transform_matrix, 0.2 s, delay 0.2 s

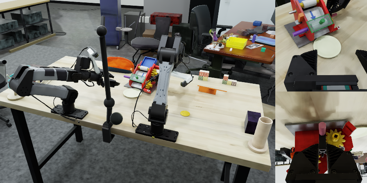R 411 -122 70, 6 58 -81, -98 18 6, 16. L 227 78 131, 68 -66 -32, -70 -72 2, 93. Camera -879 -484 740, 81 31 -49, 36 -93 0
right matrix: -0.186 -0.981 0.056 0.411 -0.790 0.183 0.585 -0.122 -0.584 0.065 -0.809 0.070; gripper: 0.016
left matrix: 0.241 -0.697 0.675 0.227 -0.212 -0.717 -0.664 0.078 0.947 0.017 -0.320 0.131; gripper: 0.093

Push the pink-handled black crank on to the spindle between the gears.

right matrix: -0.163 -0.984 0.072 0.413 -0.794 0.175 0.583 -0.120 -0.586 0.038 -0.809 0.077; gripper: 0.032
